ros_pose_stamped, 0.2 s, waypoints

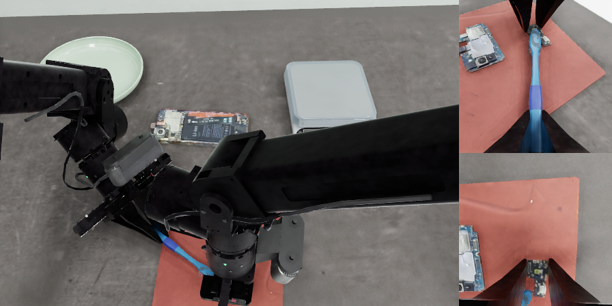R 181 3 15, 0 0 -100, -97 23 0, 19. L 265 98 20, -56 -55 -62, -73 68 6, 10. Camera -75 21 612, 63 -5 -78, -7 -100 0
right_pose: {position: {x: 0.1809, y: 0.0027, z: 0.0148}, orientation: {x: -0.621, y: 0.784, z: 0.001, w: 0.001}}
right_gripper: {position: 0.0185}
left_pose: {position: {x: 0.2652, y: 0.0980, z: 0.0195}, orientation: {x: 0.372, y: -0.819, z: 0.148, w: 0.412}}
left_gripper: {position: 0.0095}

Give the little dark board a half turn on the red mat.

right_pose: {position: {x: 0.1809, y: 0.0027, z: 0.0150}, orientation: {x: -0.620, y: 0.784, z: 0.001, w: 0.000}}
right_gripper: {position: 0.0136}
left_pose: {position: {x: 0.2579, y: 0.1002, z: 0.0183}, orientation: {x: 0.373, y: -0.819, z: 0.142, w: 0.412}}
left_gripper: {position: 0.0000}
